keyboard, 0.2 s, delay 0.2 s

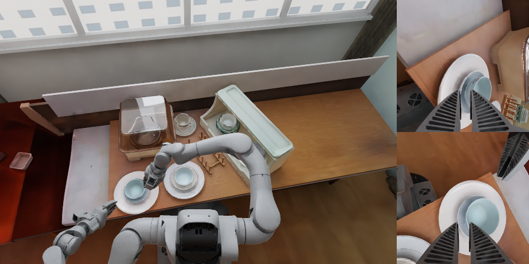R -240 1258 462, -35 93 -11, -90 -30 32, 21. L -417 1297 376, 25 70 67, 22 -71 66, 18. Camera 1414, 2 84 55, 100 -3 0

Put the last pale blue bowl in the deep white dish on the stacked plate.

R> a1 f2 s1 L> z2
